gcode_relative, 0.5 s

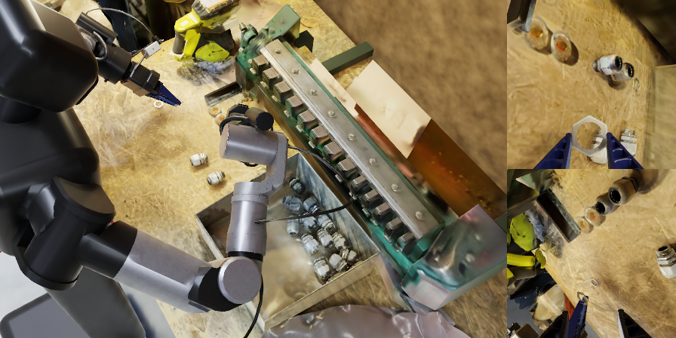R 400 0 191, 21 66 -72, -58 -51 -64, 36. L 355 197 105, 61 -54 -58, 16 -63 76, 27. Camera 41 -701 1281, 27 45 -85, 85 -53 0

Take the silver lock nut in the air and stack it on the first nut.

T1 G91 G1 X-10.6 Y-13.6 Z-8.4 A-14.7 B-8.6 C10.7 S37.2
T2 G91 G1 X-17.4 Y42.3 Z-27.2 A20.4 B2.2 C3.7 S12.6
